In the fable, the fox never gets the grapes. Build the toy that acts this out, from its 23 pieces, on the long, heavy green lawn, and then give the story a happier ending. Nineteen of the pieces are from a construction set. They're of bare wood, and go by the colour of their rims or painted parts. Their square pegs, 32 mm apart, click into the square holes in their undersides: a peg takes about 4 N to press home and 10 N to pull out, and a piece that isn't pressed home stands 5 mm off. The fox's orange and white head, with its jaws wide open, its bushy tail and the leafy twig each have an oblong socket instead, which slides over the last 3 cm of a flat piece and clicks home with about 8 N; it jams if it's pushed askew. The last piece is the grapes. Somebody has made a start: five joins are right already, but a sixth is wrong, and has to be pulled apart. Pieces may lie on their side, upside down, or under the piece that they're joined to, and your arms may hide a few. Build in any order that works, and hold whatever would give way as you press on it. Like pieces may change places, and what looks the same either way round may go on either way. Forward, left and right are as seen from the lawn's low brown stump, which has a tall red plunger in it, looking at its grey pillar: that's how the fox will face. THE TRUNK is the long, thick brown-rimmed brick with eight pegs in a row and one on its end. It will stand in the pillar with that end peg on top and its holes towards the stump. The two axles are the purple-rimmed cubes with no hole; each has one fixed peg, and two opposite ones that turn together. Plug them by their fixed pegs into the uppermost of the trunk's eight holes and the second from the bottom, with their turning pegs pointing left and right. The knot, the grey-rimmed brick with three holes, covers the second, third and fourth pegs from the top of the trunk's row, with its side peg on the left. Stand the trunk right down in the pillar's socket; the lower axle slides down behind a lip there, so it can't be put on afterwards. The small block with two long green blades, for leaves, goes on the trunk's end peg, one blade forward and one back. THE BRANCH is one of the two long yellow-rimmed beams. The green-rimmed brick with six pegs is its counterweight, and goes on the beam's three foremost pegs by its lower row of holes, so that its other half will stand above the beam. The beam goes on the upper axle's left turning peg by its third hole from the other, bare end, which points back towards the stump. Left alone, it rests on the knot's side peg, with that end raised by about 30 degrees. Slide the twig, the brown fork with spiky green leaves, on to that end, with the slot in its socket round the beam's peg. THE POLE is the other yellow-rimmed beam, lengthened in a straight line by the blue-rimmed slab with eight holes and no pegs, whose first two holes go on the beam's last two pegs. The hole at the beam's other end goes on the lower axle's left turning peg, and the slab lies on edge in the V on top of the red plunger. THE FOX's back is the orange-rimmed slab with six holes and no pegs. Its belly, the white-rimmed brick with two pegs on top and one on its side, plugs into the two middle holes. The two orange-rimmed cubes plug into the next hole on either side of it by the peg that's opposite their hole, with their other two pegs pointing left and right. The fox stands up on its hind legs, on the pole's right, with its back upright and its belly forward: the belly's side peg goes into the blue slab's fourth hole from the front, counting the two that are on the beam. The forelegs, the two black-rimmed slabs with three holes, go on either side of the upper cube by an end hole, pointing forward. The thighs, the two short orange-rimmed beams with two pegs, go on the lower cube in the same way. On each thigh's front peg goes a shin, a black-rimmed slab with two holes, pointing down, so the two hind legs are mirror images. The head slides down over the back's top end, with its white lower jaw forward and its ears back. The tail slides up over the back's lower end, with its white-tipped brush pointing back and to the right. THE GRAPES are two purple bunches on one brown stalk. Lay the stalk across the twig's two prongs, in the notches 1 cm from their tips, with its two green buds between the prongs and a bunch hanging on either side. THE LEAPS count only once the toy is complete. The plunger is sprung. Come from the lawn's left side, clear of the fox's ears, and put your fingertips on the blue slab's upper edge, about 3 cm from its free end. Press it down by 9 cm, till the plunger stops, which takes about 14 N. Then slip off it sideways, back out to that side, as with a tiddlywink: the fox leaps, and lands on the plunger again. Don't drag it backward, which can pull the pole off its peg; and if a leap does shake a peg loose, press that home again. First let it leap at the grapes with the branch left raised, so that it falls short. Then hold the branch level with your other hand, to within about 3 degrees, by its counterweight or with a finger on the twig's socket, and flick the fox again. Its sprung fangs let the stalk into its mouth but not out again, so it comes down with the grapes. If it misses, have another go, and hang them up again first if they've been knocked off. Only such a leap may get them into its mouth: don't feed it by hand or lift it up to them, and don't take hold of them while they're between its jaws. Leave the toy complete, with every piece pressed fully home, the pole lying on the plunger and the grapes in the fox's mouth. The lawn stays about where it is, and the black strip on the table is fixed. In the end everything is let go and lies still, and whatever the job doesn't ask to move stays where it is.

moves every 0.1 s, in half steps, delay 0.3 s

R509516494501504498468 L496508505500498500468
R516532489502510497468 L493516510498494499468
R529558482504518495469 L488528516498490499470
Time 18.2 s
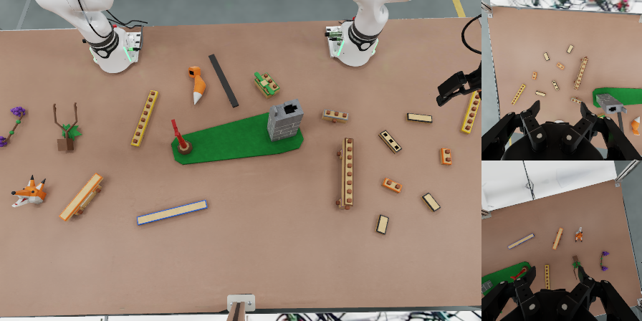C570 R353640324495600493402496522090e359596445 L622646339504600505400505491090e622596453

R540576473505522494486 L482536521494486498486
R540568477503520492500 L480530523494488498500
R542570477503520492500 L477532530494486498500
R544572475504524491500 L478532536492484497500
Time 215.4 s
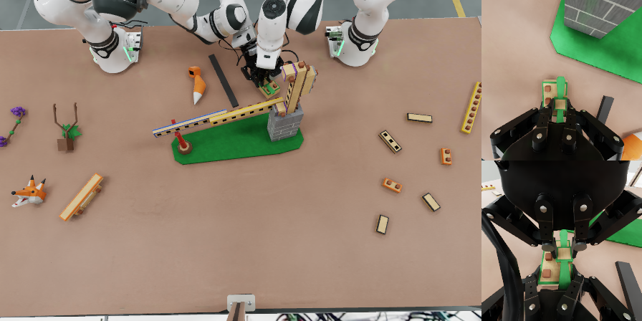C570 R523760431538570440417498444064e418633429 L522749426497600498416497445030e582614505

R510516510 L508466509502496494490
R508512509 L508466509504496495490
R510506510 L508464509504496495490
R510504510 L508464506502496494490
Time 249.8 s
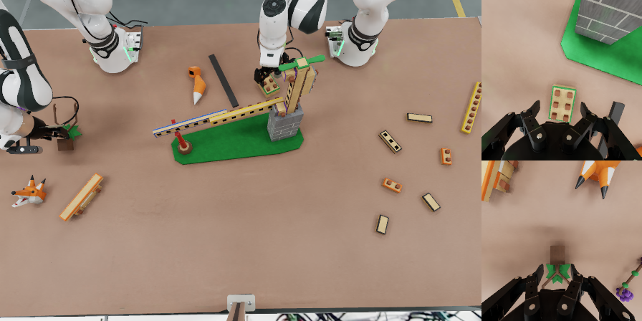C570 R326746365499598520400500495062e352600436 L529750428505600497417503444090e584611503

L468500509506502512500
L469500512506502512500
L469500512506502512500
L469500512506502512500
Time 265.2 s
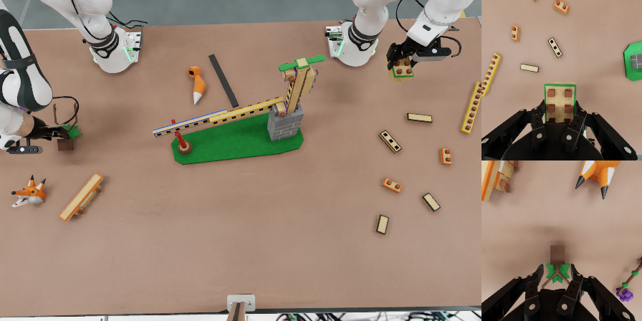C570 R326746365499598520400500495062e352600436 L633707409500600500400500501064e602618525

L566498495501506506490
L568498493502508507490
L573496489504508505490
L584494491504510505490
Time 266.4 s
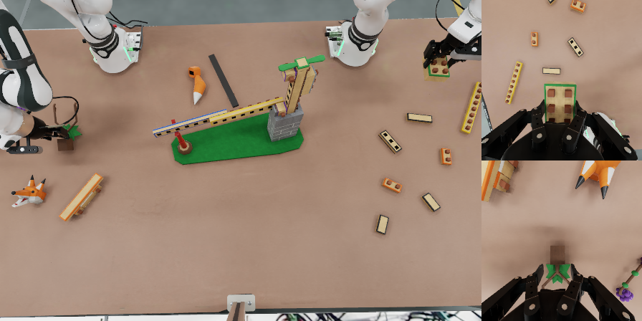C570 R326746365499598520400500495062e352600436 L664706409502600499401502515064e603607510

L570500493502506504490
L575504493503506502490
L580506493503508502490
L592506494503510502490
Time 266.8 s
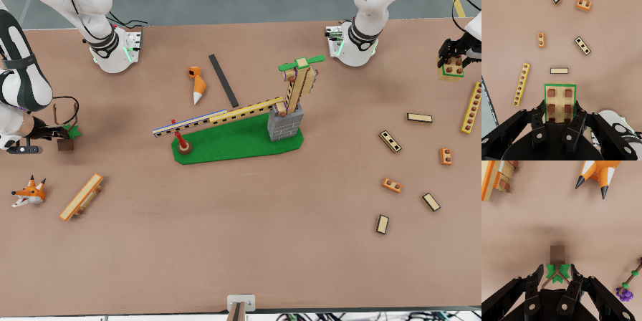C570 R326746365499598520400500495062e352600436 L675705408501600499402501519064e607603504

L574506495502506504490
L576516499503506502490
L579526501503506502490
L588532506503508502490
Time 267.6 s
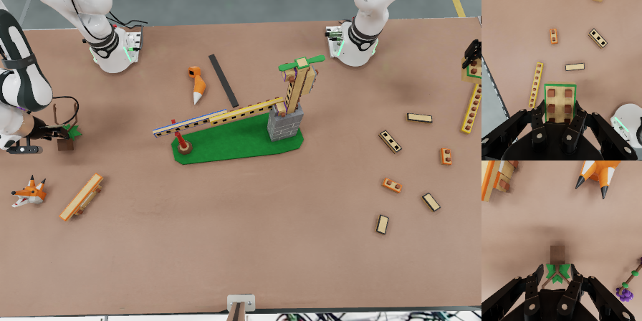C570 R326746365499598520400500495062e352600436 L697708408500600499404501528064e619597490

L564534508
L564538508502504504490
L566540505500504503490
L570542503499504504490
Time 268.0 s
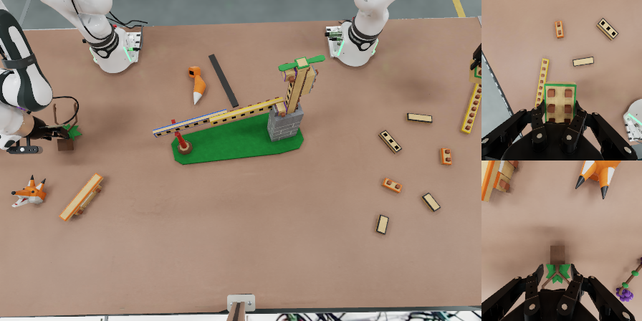C570 R326746365499598520400500495062e352600436 L708714411501600499406501533064e625595482

L576548502498504506490
L579552501498504506490
L571548498
L573550499499504504490
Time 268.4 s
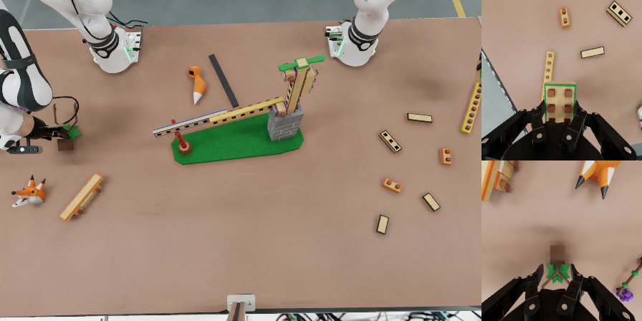C570 R326746365499598520400500495062e352600436 L719719414502600501407501537064e631595475

L574550498498504503490
L564542498
L568544503498502503490
L574546505498502503490
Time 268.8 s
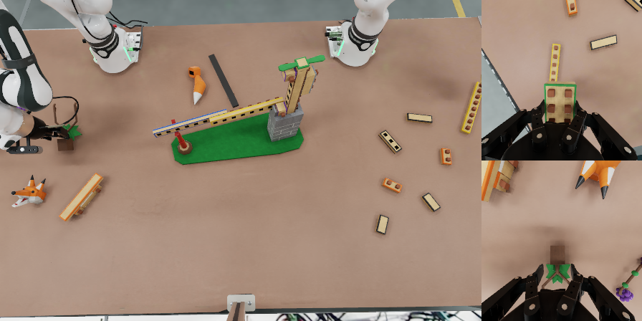C570 R326746365499598520400500495062e352600436 L729726416501600501409500541064e639596464

L566540505
L572544507499502502490
L574548505498502503490
L567546500496502502490
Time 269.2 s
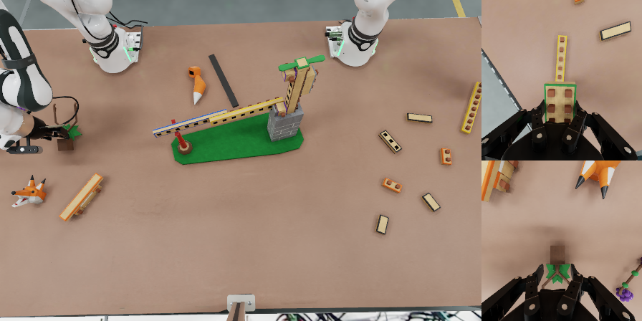C570 R326746365499598520400500495062e352600436 L739732418500600501411500545064e646600454

L561548498
L551546495496500502490
L540540493
L534532491
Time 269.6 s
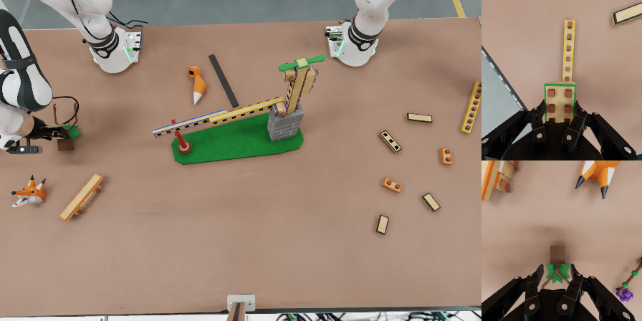C570 R326746365499598520400500495062e352600436 L749739421500600502412499548064e654604447

L524520488494498501490
L515518486494496501490
L511516486493496500490
L508518486493496500490
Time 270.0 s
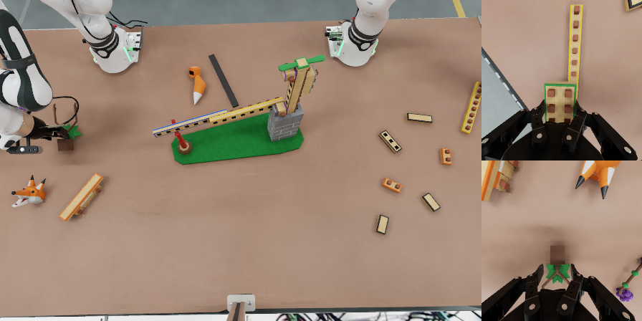C570 R326746365499598520400500495062e352600436 L754745422500600503413498550064e660609442

L508518486493496500490
L507520488493494502490
L507520488493494502490
L507514488494494501490
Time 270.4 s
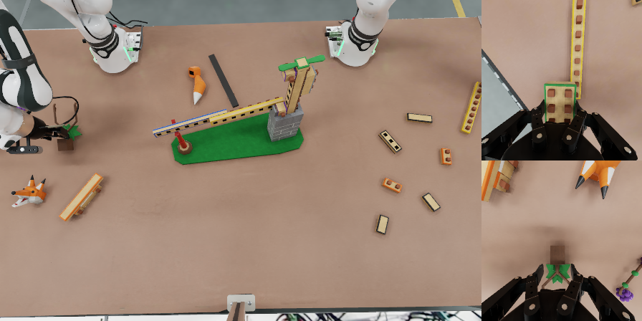C570 R326746365499598520400500495062e352600436 L756747422500600503414499551064e662611441

L507510488494496501490
L505504486494494501490
L504500485493494500490
L502500487493494500490
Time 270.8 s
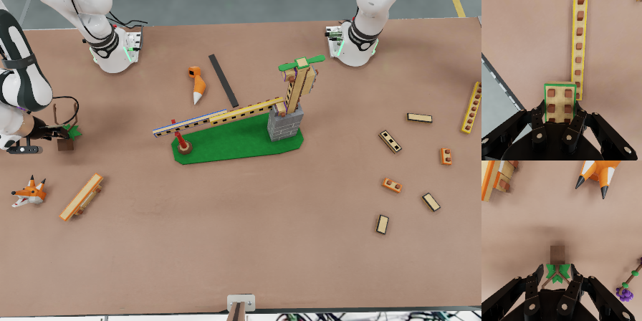C570 R326746365499598520400500495062e352600436 L756750422500600503414498551064e663612440

L502500487493494500490
L500500487493494502490
L500500487493494502490
L500500487493494502490
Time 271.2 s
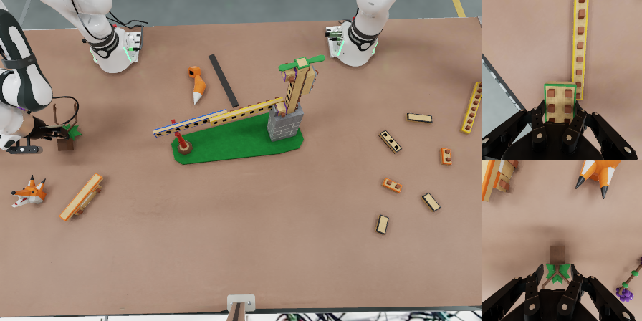C570 R326746365499598520400500495062e352600436 L757750422500600503414498551064e663613439

L500500487493494502490
L500500487493494502490
L500500490494496501490
L499500494
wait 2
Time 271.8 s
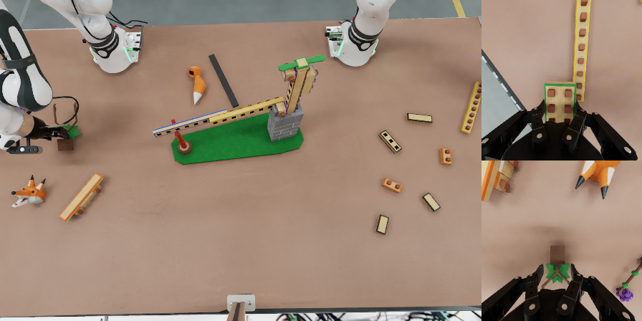C570 R326746365499598520400500495062e352600436 L757750421500600501413499550064e663613439

hold
L488500496
L476500492
L460498490
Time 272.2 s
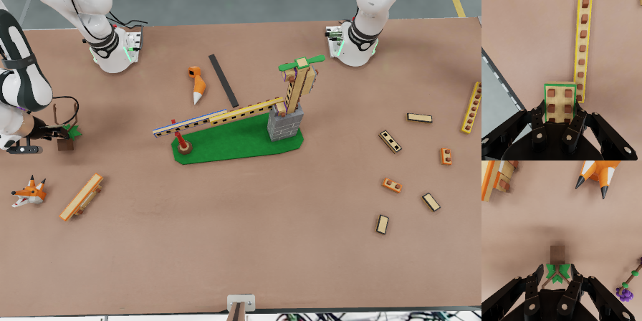C570 R326746365499598520400500495062e352600436 L757750421500600500413500549064e664613439

L450498490503500500490
L446496492
L448490493
L452486497
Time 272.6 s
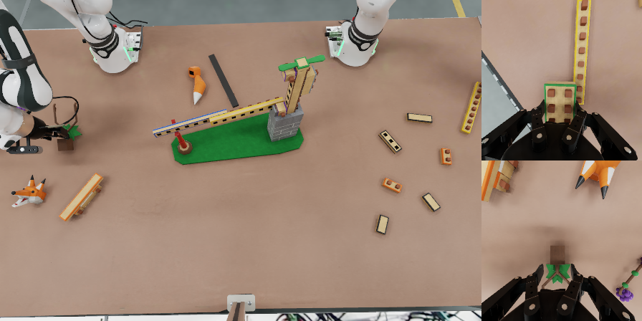C570 R326746365499598520400500495062e352600436 L756751419499600500413499550064e663613439

L456484502
L459484505
L465484507
L471490508
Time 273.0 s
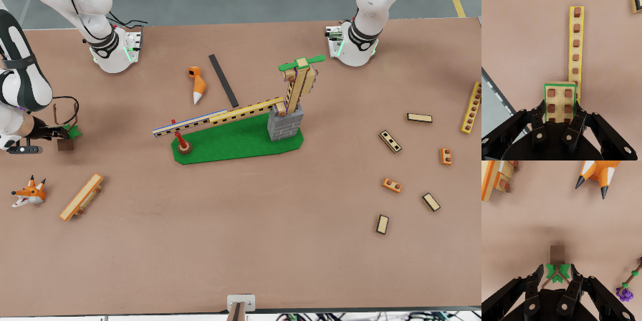C570 R326746365499598520400500495062e352600436 L751752417498600500414499551064e662612439

L476498509
L480498510505498496490
L481496508
L482494507
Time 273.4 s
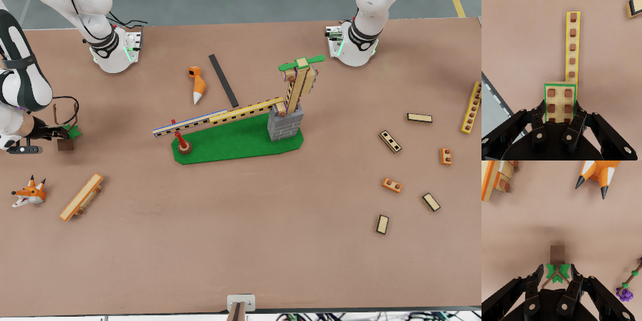C570 R326746365499598520400500495062e352600436 L748752417498600499414499551064e660611439

L485494506
L485494506
L485494506
L485494506
L485494506
L487492508
L490490507
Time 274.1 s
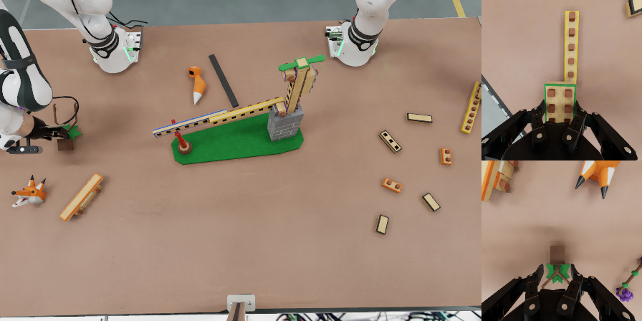C570 R326746365499598520400500495062e352600436 L748753417498600500414499551064e660611439

L492490507
L497490508
L498492509
L500494507
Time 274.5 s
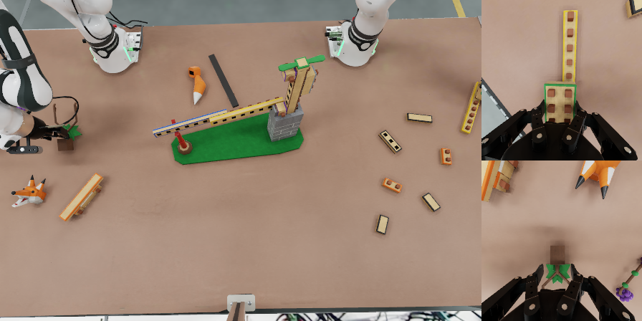C570 R326746365499598520400500495062e352600436 L746753417499600501414499550064e659610439

L500494507
L500494507
L500494507
L500494507
L501494506
L501494506
L500496503
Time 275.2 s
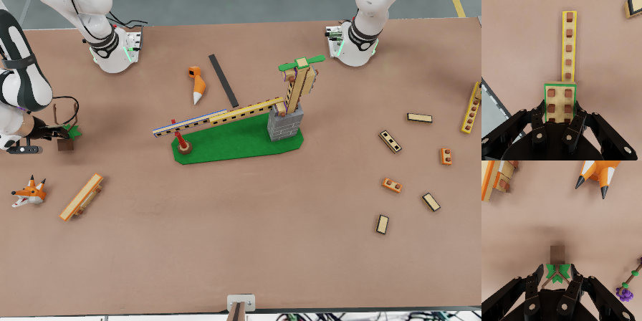C570 R326746365499598520400500495062e352600436 L746752417499600501414499550064e659610440

hold
hold
hold
L499502502
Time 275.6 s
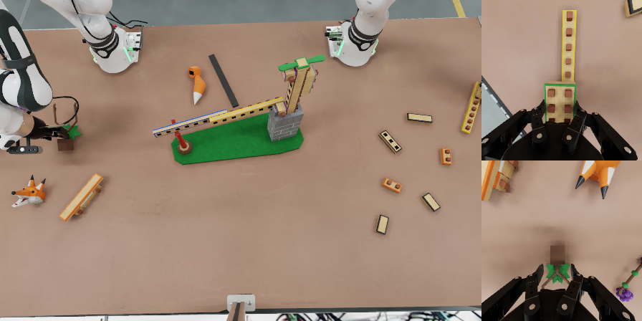C570 R326746365499598520400500495062e352600436 L746752418500600502413499550064e658609440

L500506503
L500506503
L502506501
L503504500
L503504500
L503504500
L503504500
L503504500
L503504500
L503504500
L503504500
L503504500
L503504500
L503504500
L503506500
L503508500
L503508500
L503506500
L501504498
L502504497
L502504497
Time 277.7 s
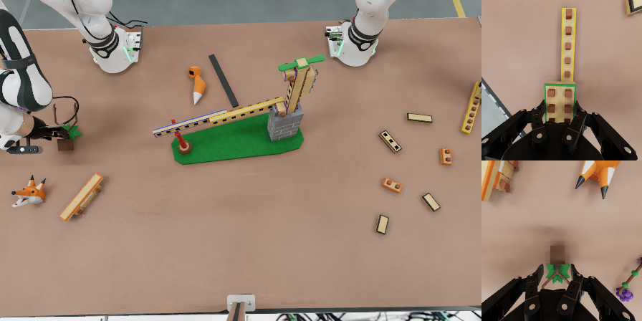C570 R326746365499598520400500495062e352600436 L746753418500600502413499550064e659610440

L502504497
L502504497
L502504497
L502504497
L502502497
L502502497
hold
L504500498
L504498498
L504498498
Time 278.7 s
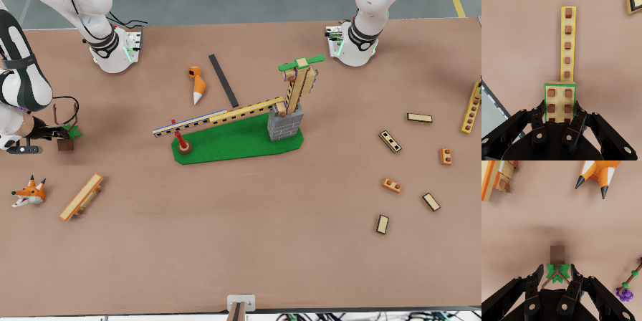C570 R326746365499598520400500495062e352600436 L746753418500600502413499550064e659610440

L505500496
L505500496
L504498495
L505498496
L505498496
L505498496
L505498496
L505498496
L504498495
L502500497
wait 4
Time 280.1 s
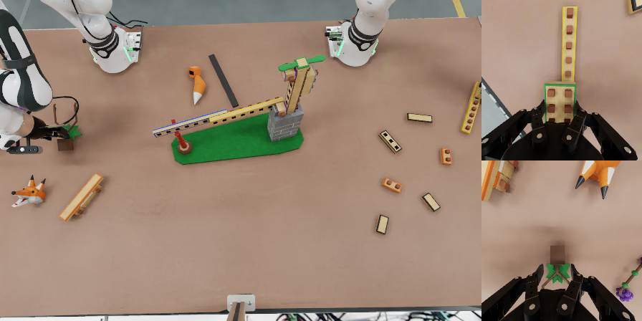C570 R326746365499598520400500495062e352600436 L746753418500600502413499550064e659610440

hold
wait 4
L497500500
L497500500
L497500500
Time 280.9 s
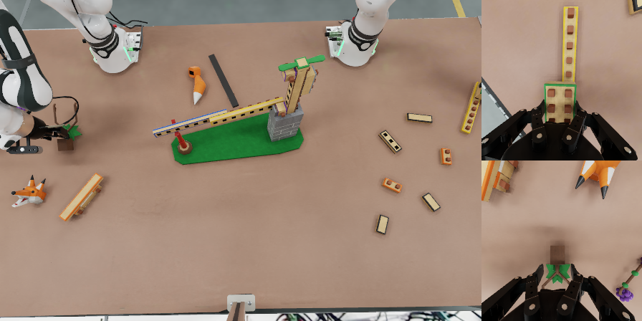C570 R326746365499598520400500495062e352600436 L747753418500600502413499550064e659610440

L496500502
L496500502
L496500502
L496500502
L496500502
L496500502
L496500502
L496500502
L496500499
L496500499
hold
hold
L497502500
L496504502
L497504500
L497502500
hold
hold
hold
L499502502
L499504502
L499504502
L499504502
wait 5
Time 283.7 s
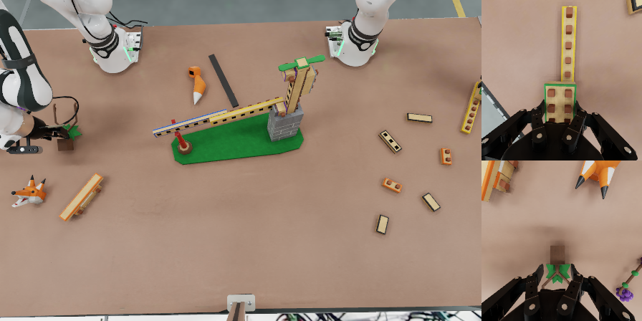C570 R326746365499598520400500495062e352600436 L746754418499600502413499550064e659610439

hold
hold
L502502501
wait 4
L503506500
L503512500
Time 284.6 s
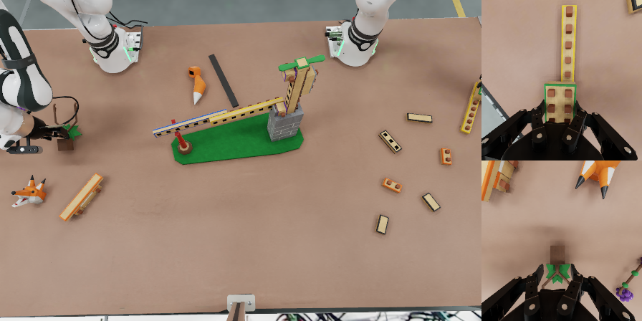C570 R326746365499598520400500495062e352600436 L746755418499600502413499550064e660610439

L502516501
L500518503
L496522505
L495528506504500501490
L494534508
L493538510506500502490
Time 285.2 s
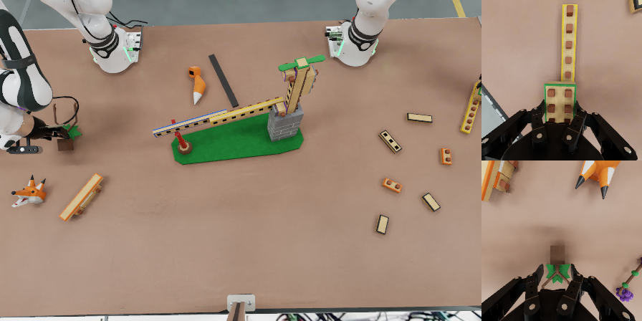C570 R326746365499598520400500495062e352600436 L746755418500600501413499550064e660611439

L492544511506500502490
L489548512508500503490
L489548512508500503490
L489546512508500503490
L490544513508500503490
L490540513508500503490
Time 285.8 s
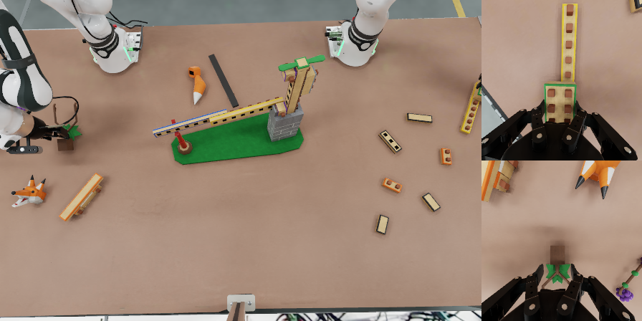C570 R326746365499598520400500495062e352600436 L746756418500600501413499550064e660611439

L490540513508500503490
L490540513508500503490
L496520505504500501490
L503500500500500500490
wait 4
L503500500500500500515
L503500500500500500515
L503500500500500500515
